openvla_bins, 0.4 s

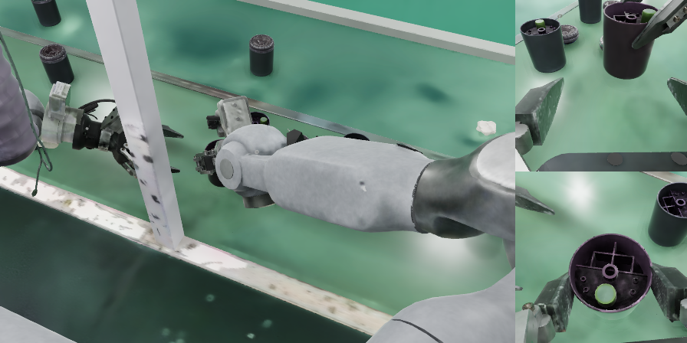R -69 -29 931, -23 -5 97, 95 -25 21, 61. L -151 -36 949, 94 21 28, 2 76 -65, 88. Camera 790, 0 -65 -76

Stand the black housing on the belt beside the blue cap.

120 122 133 128 128 128 141 128 128 128 128 128 128 255
